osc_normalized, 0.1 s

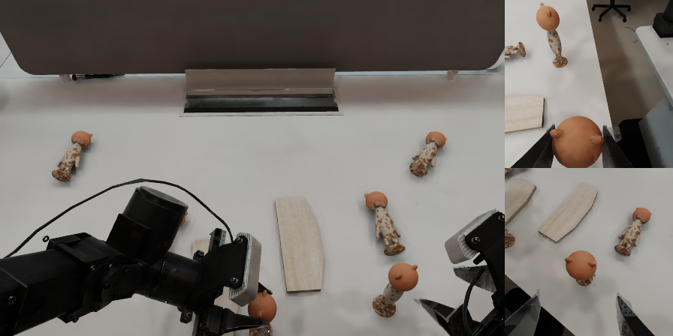R 271 -231 150, 57 42 -71, 60 -80 1, 67. L 267 -1 106, -8 -85 -52, -100 9 -1, 37. Camera 71 8 603, 66 0 -75, 0 -100 0

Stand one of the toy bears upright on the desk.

[0.000, 0.000, 0.000, 0.000, 0.000, 0.000, -0.51, 0.016, 0.001, 0.037, 0.003, -0.003, 0.025, 1.00]
